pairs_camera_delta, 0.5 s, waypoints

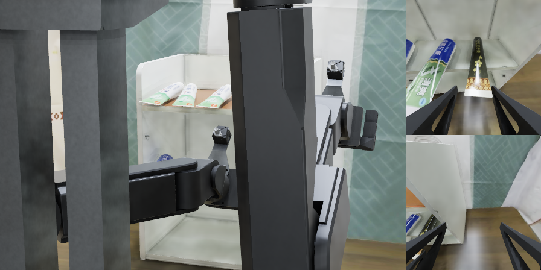R 234 -4 1228, 29 17 94, 95 9 -31, 99. L 50 112 1286, 34 26 90, 93 6 -37, 62. Camera 532, 0 -98 -20

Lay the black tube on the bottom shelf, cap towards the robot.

R: grip=-1 | L: position x=+7 y=-7 z=+0 rotation rx=+1.5 ry=+1.0 rz=+0.4 grip=+1
